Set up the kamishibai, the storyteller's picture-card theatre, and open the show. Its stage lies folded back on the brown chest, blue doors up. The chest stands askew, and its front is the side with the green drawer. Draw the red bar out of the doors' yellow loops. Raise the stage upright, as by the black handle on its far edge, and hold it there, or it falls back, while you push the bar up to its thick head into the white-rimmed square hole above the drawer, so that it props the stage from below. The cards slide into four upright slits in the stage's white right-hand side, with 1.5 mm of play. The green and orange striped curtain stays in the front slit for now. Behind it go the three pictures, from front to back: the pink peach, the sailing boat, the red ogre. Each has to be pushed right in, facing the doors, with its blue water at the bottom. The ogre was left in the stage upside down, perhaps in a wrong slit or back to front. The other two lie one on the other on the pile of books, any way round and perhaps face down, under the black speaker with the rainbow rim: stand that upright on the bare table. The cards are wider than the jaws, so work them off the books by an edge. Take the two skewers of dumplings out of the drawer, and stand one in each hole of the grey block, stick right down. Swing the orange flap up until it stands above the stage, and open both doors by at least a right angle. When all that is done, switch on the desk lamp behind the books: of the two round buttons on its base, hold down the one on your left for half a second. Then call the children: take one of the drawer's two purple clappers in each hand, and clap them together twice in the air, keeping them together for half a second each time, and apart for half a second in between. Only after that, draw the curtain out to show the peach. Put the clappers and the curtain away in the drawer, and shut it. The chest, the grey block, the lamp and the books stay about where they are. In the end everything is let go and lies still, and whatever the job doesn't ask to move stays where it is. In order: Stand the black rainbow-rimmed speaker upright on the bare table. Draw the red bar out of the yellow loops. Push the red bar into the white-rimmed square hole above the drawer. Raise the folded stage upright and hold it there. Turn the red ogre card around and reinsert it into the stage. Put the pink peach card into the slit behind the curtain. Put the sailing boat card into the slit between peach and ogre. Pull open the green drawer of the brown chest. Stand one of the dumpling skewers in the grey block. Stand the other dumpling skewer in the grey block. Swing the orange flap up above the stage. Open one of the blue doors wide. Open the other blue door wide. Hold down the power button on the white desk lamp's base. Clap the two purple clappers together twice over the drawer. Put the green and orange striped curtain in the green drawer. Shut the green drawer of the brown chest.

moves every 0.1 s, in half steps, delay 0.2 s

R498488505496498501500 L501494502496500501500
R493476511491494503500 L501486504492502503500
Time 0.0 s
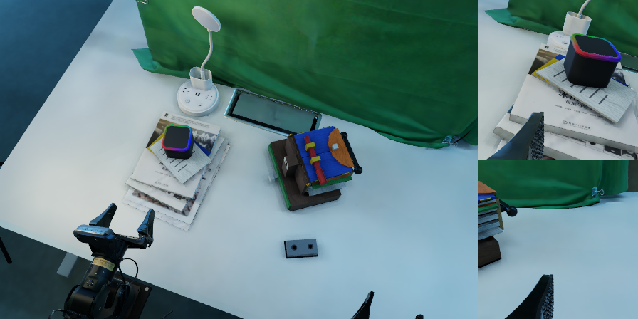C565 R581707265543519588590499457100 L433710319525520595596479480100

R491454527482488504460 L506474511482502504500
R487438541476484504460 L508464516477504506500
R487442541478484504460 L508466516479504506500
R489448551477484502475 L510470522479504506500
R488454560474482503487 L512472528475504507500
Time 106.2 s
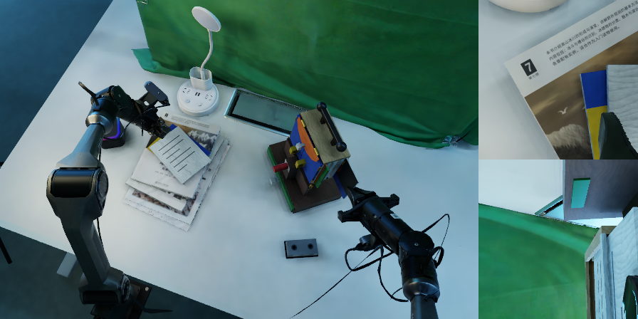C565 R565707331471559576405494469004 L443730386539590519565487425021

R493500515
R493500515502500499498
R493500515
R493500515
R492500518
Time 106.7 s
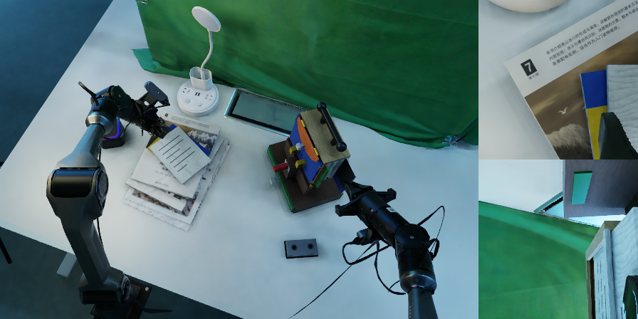C565 R564707334471559576405494469004 L443730386539590519565487425021

R492498518
R492498518
R491498516
R493498515
R493498515
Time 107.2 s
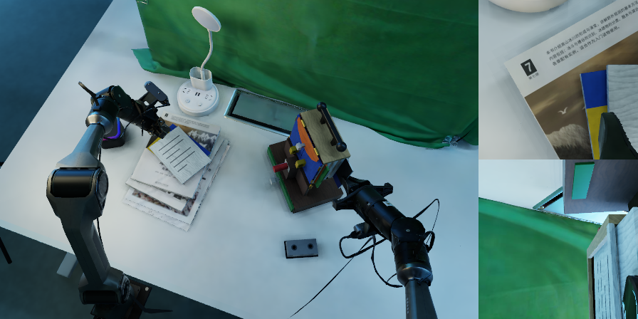C565 R563707338471558576405494469004 L443730386539590519565487425021

R492498513
R494498513
R494498513
R494498513
R494498513
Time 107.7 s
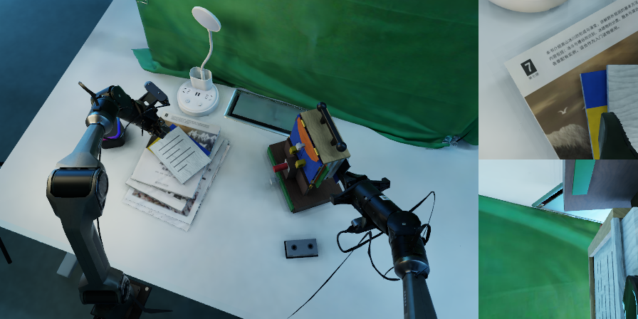C565 R562707341471558576405494469004 L443730386539590519565487425021

R495498508
R500500500
hold
hold
R501500496
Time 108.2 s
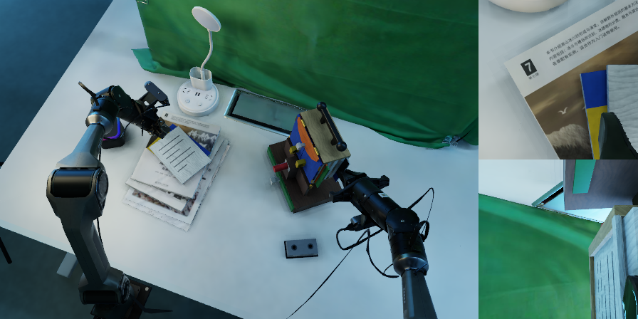C565 R561707342471559576405494469004 L443730386539590519565487425021

R501500496
R502500493
R500500494
R500500494 L499506498
R498500494 L499512496
R498500494 L497516497
R498500494 L497516497
R498500494 L496514501
R499500496 L496516501
L496514501504498499500
L499512503
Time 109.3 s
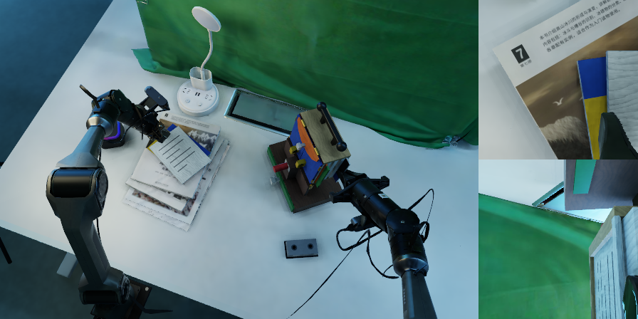C565 R561707341472558576405494469004 L443734383539591517565486425021

L499512503
L499512504
L499510504
L499508504
L500508506
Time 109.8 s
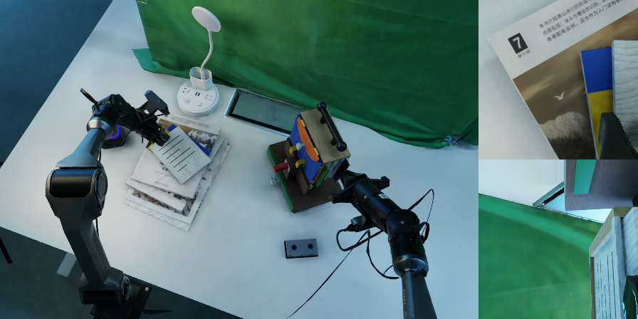C565 R561707341472559576405494469004 L442737383539591517565486425021

L500508506
L500510506
L502512506
L501512504
L501514504
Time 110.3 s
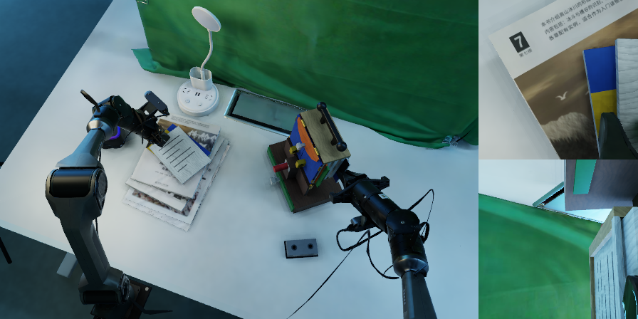C565 R561707341472559576405494469004 L442737383539590518565487425021

L502514506
L502514506
L502516506
L501514504
L499514504
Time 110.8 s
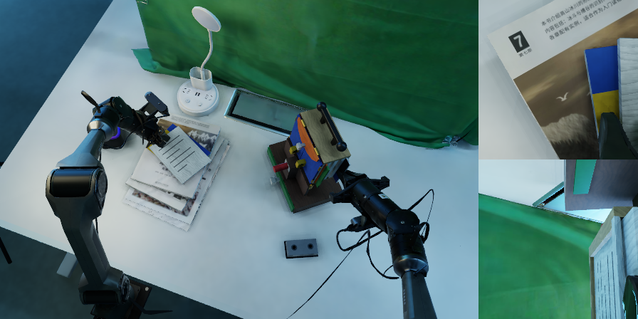C565 R561707341472559576405494469004 L442738383539590518565487425021

L499514503
L501514502
L501514504
L500500500
L500500500
hold
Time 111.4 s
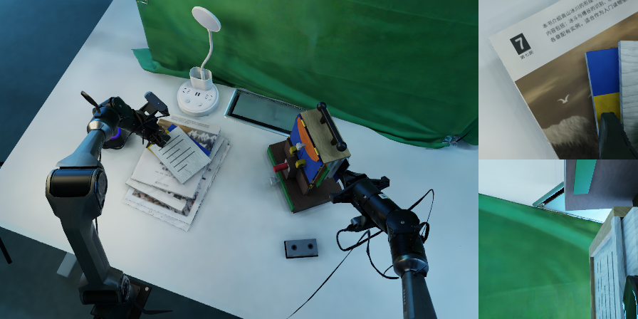C565 R561707341472559576405494469004 L442738383540590519565487425021

hold
R500500500500500500514 L498500501
R500500500500500500509 L498498501
R501500497500500500505
L502498499
R506502481 L506498494
R512502464 L509498488
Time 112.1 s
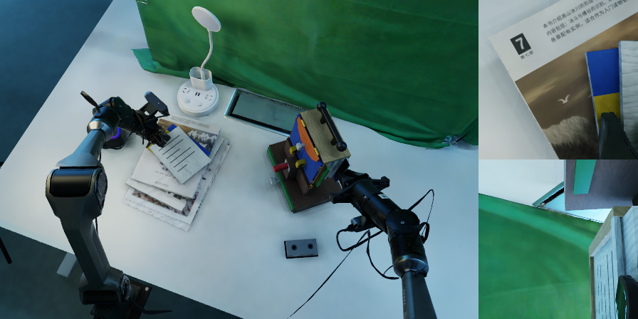C565 R561707341472558576405494469013 L442738383540590519565487425021

R511502449499498498500 L516498479
R508502446501496496500 L524498472
R479506454505486483500 L533500461
R455510465508480474500 L541500455
R438514469511474464500 L543500453496502499500
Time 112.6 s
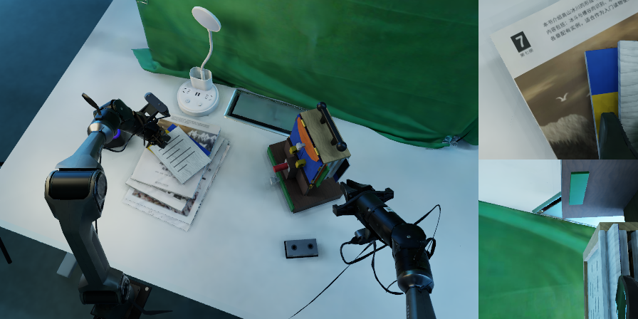C565 R562707333472559576405496468013 L443738382538590522567489426021

R433514473512474462500 L544500452
R434514471513474459500 L544500450
R436516470513474459500 L544500450495504498500
R437516474515472459536 L539502456495504498500
R437518478515472459536 L534500460495502498500
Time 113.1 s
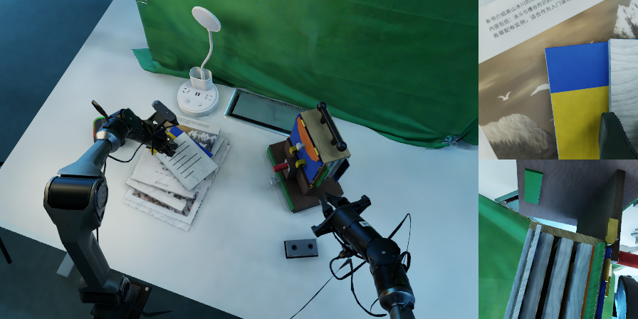C565 R548710325470561573415518450013 L449738376538590522567490427021

R436516489517472458522 L527500469
R436514500517472460500 L521500475
R433514516517472460500 L516500479495504498500
R431520527515474460500 L512500481
R429522538516474462500 L513500483
